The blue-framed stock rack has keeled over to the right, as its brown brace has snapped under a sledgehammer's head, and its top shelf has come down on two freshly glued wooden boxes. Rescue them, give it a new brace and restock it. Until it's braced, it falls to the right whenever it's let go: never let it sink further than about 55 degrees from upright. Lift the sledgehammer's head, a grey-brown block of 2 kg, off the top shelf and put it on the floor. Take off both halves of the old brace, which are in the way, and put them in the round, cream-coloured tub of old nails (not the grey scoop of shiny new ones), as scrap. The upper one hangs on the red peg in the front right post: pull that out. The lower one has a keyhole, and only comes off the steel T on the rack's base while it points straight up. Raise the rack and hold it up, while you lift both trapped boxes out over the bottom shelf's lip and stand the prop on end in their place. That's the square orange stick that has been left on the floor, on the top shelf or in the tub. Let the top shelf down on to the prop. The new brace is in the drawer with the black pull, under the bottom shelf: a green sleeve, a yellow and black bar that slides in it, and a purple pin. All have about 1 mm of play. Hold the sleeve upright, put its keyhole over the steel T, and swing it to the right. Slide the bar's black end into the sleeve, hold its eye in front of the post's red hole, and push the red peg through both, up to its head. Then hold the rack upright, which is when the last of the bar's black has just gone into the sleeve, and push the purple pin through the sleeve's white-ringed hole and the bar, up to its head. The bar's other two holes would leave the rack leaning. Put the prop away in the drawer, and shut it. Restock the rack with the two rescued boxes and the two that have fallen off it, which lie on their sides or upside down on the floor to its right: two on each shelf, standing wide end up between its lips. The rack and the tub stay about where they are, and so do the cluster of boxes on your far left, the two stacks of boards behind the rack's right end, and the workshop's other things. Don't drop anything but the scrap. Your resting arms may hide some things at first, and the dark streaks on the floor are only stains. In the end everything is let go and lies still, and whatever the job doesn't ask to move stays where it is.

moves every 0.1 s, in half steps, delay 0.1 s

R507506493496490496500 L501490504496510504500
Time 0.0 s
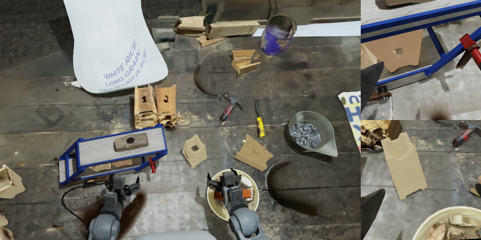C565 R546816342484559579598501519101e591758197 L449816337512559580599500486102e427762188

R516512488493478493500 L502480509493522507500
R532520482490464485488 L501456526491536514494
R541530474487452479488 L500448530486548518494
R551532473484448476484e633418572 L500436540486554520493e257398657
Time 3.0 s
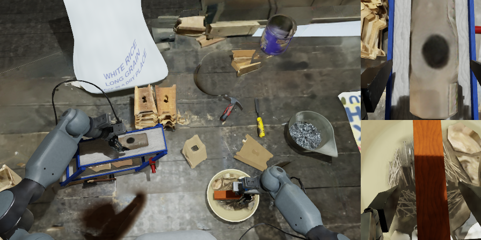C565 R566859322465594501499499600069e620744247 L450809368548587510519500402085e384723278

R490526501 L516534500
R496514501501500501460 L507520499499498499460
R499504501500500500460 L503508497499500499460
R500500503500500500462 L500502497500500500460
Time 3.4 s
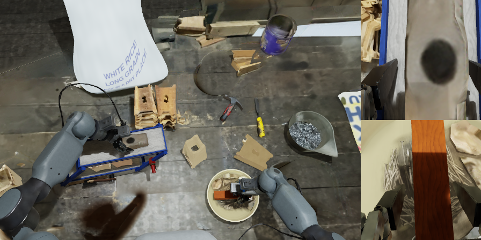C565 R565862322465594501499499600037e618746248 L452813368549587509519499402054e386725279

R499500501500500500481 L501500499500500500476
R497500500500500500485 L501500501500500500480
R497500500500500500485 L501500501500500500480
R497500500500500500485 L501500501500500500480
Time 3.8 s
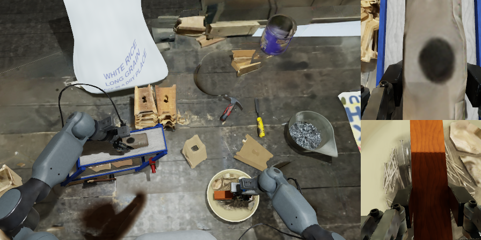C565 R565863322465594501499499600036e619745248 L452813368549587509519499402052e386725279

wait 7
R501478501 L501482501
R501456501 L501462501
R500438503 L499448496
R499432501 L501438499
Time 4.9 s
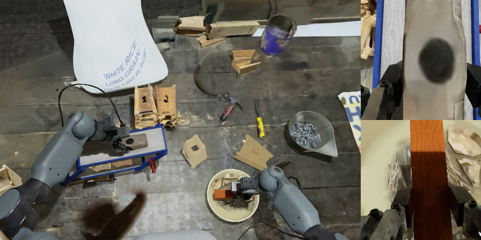C565 R565856322465594501499499600036e621743247 L450812365547588507520497402052e384724277

R493438501 L501442480506506495490
R490448501 L498452459506510495490
R469470495500498503490 L485468425503514495490
R452486494 L480476405502516496490
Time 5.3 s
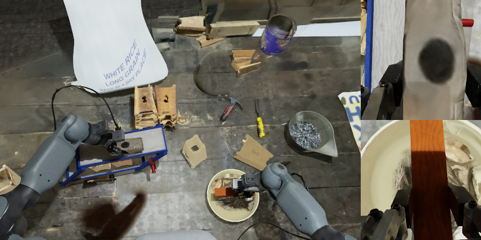C565 R563846322465594501499499600036e623740247 L446807356547588506515499401052e377720269

R416498489500496506490 L476484398502518496490
R389500489501496507490 L479488401503518495490
R372504485499496508490 L481502400503516495490
R370506486499494508490 L479514401502516496490
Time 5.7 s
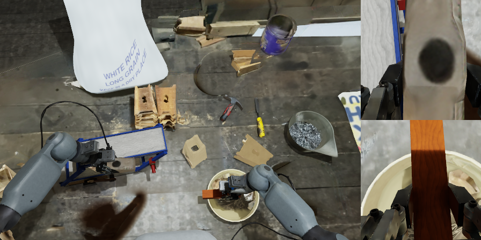C565 R543847319461592499497500600036e618746248 L438809334548588502505499400052e369715255

R370512486501494507490 L480528402500516497490e480484438
R372514485501496507490 L480536408502516496490e484486445
R372518482500496506490 L481544415502512496490
R376522484500496506490 L479550419500512497490
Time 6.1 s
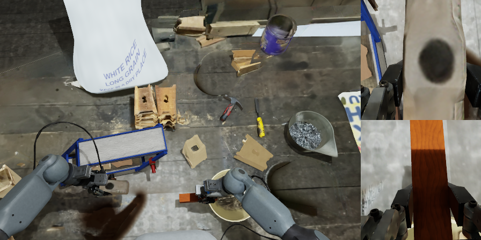C565 R517850316457590498494499600036e606756252 L431819315548588497495499400052e365711244

R376526484500496506490 L481558418500512497490
R379530481498496504490 L481564421500512497490
R381532483498498504490 L478568426500510497490
R383534483498498504490 L479572428499510496490
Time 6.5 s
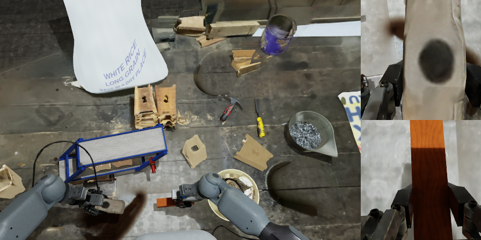C565 R491855312454589497491499600036e591765255 L426834298548588493487499401052e364711239

R400532484500498503490 L480574429500510497490
R417528488500498503490e430524503 L480578432499510499490
R448530493 L483578432497510497490
R465532494 L481578434500508497490
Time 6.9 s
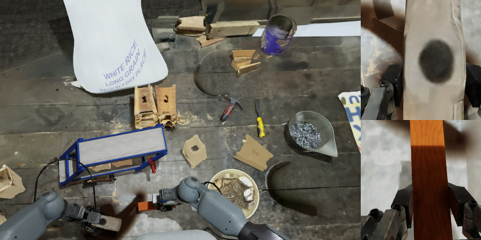C565 R472860309452587496489499599036e578770257 L421851284547587489479499402052e366715238

R489540496 L481570442500506497490
R497542497 L485562449499506499490e513540491
R506538500 L494554476e517544495
R504530499 L502548496
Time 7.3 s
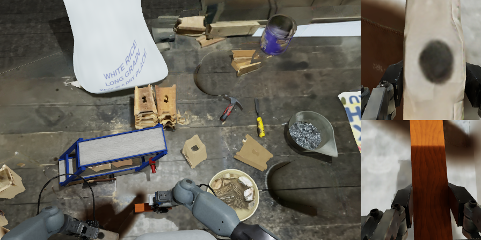C565 R471868309452588496490499599036e573771257 L417866272546588486475498403052e368722238

R501514501500500500521 L505534509
R501506501500500500521e505496512 L502522509
R500502503500500500517e506496513 L503506503500502497528
R507504502500500500505 L503500503500500497528
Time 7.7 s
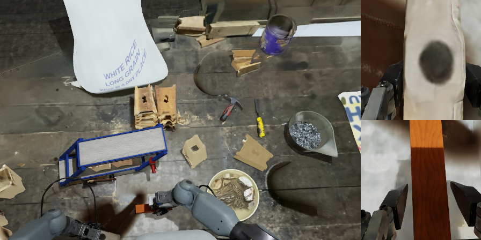C565 R470869309452587496489499599055e573771258 L417871274548587487475499403055e371727239

R506502500 L501500501500500500523
R506502500 L497500500499500501507
hold
hold
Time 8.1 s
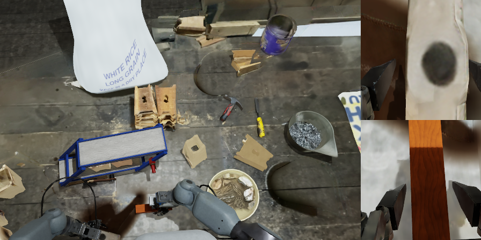C565 R471869309452587496490499599056e574770258 L418871274548587487475499403079e370727239

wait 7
R511480501 L489480502
R523458501 L477460507
R524444509500504503500 L468450512
R519438512500510506500 L474448513
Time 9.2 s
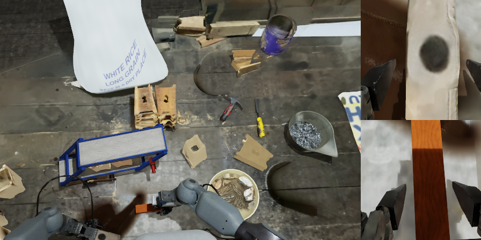C565 R475863309451587496491500600056e578770256 L413865275548587486475498403079e369723238

R512444519498528513496 L483458517500490494500
R504448526496542522500 L490470525501482489500
R501454528494550527493 L492482536498468483493
R503456537494556527495 L489488545496454477493
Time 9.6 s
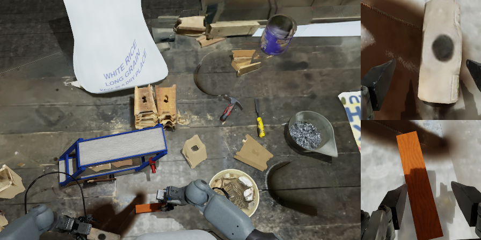C565 R477853315441580508518503598052e582770245 L412857281557582494489500401077e367720237

R499454535494558527493 L487492549496450474490
R498454534493558528495 L484494546496448474494
R501454534493558528493 L484494546494448476492
R502454536494560529500 L487496543493448474494
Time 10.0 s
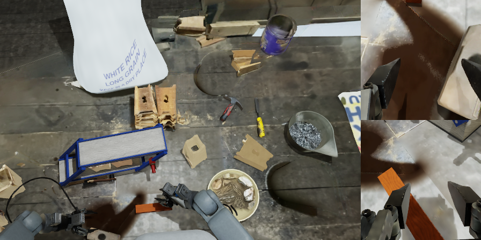C565 R478844323434569531555515582044e577772226 L412854292571569516527495404067e369725235

R501454534494560529495e452496419 L492496545495448473492e519540473
R504456534493558528500e454494433 L492498539495448473494e520542466
R502456536494556527500 L492500539495446473488
R499454535494558529500 L493502538495446473490
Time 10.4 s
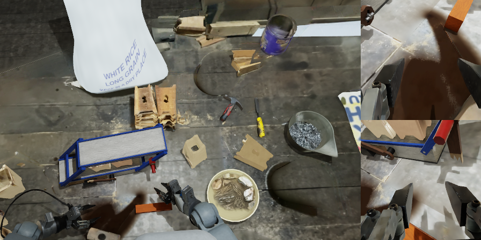C565 R479835331440557556579532552039e567771211 L412851304572554543559483421057e372732231

R500474518496534517500e476494473 L498504515497470484489e513522478
R503478516496528514500e496496490 L499506514495472486494
R503484513498518507500e504500499 L495500518498476489500e510514484
R491488502500506506500e512502505 L503506497499492496500e506508492
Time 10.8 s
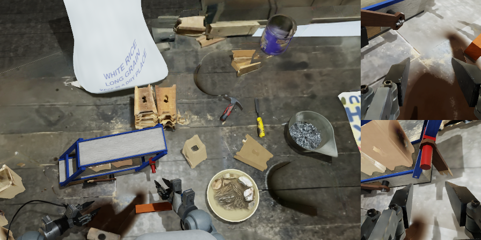C565 R479830334448553567585543531039e559770204 L412852309567546558573474437047e376737226

R501484513499518508500 L498500515497478487500
R502478520499526511500 L498500534496456474500
R494486508498516510500e504502504 L506508513497470484500e514520480
R503498503e538506522 L506508495497492497500e505504490
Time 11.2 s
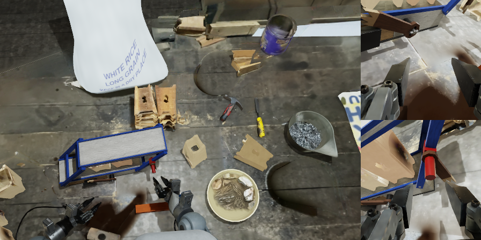C565 R480828336454551573585549520039e557770203 L412852313559541570581464453047e378740224

R501492507501506501500 L495500515498478489500
R495490507500506503500 L497504530496456474500
R494494502e526504520 L511510525495448470500
Re545506530 L510510526495448470500
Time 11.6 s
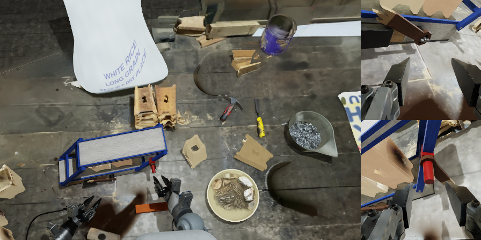C565 R480828337456551574585550516039e561771206 L410852319543535583585453476047e381744220

R498496504 L508508527495448470500
R496494501 L508508525496452471500
R499496501e534502526 L510506520497458476500e543536464
Re546502537 L506506516498470483500e537528470
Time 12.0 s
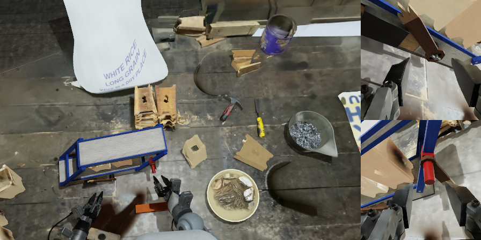C565 R480827337456551574585550516039e566771209 L410854325518531593577436506047e388750214

R500498503 L502502511499478487500
L497502505499488493500
Re519500515
Re519500515
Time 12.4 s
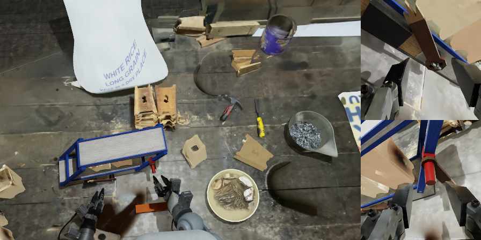C565 R479827337456550574585549518039e570771212 L411854327511530595572432514047e392753211

hold
hold
hold
hold
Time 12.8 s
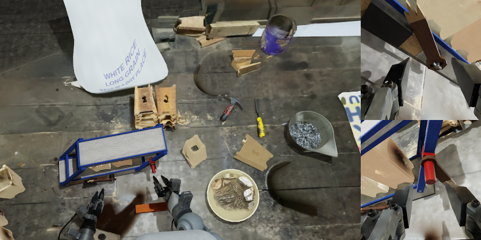C565 R480827337456550574585549517039e571771213 L411854327511531595572432514047e392753211

hold
hold
hold
R492512518 L503506521500500506500
R484526536 L506510543498500510500
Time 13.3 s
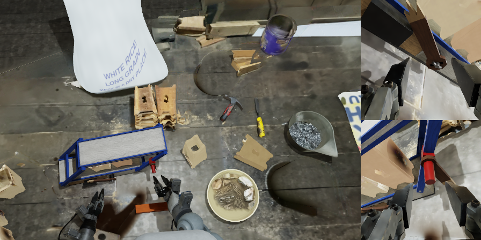C565 R479828338456550574585549517039e571772216 L411855327511532594573433514047e393754212

R476530545e491514562 L508510563499500508500
R477532544e496512568 L506514567
R481526536 L504516555e532530527
R484522525 L500514543e530526519
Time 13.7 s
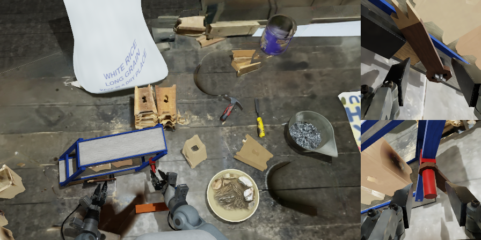C565 R475833347456550575585549517039e569774226 L414857340511532594575435514047e396758218

R488510511501500499467e508502533 L493508525500498506495
R494504502503500500467e522498531 L496502520499500508495
R499502499501498499478 L505492512497500521493
R499502499500498500491 L509482508494500532495
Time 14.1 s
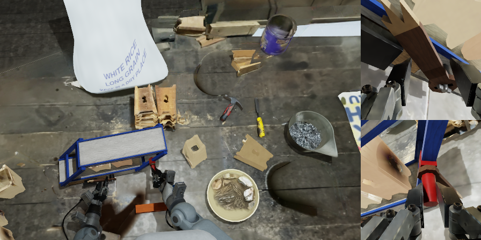C565 R474834349456549575585549518016e570774231 L412859343506535593580443516042e398759220

R499502499499500501491 L524476506494502535493
R499502499499500501491e517498522 L528478505493502538495e495494488
Re521496527 L532480506493502538493e506504489
L527482506494498535495
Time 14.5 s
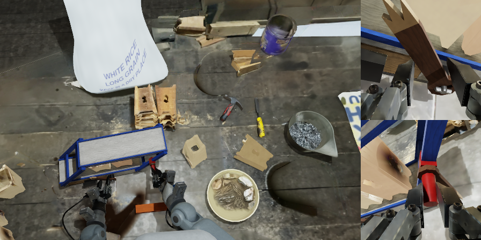C565 R474834349456549575585549518016e572774233 L416856344496541591593469518035e395757220

L527486506493500538493
L532488509493502538500
Re518496524 L528492510495502528500
Re522494528 L524494509496500520500e518514505
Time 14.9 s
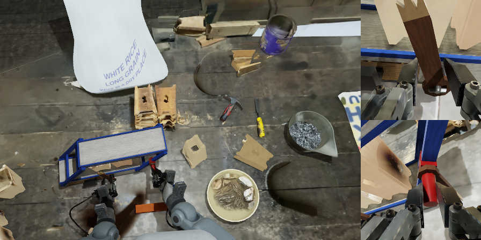C565 R474834349456549575585550517016e573774234 L420855344485543589598496519029e397759221

L510496505498500510479e513510499
L505496503501500501479
L496500498501500501485
L497500500500500500486
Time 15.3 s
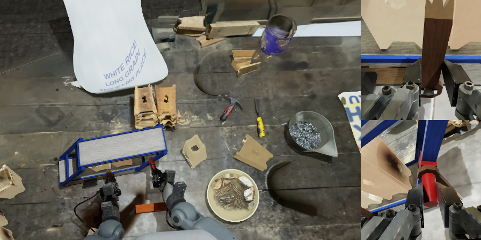C565 R474834349456549575585549518016e575773236 L422854345483543589598500519022e399760221

L497500500500500500486
hold
hold
hold
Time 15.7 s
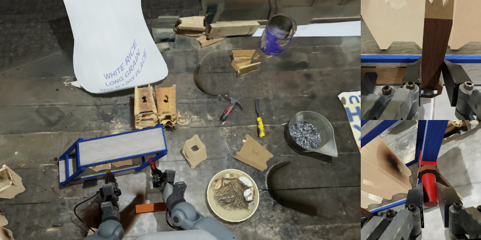C565 R474834349456549575585550518016e576773236 L422854345483543589598500518022e399760221

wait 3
R504502480 L496500496508498501490
R507502462 L498498491518498500490
R509502444 L501500483513498499490
R512498441 L503502479506500500490
R519492443 L508502464
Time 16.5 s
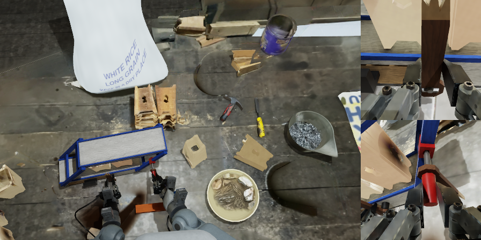C565 R475836338456550574585549518016e579772231 L421854342483534592598498519021e401761218

R523486450501502499490e534486472 L510502448e511498453
R543482467503506495490e538484477 L519496452e510496448
R558474484505508493490 L525488462499502496490
R588466491506512489490 L536460492500508497490
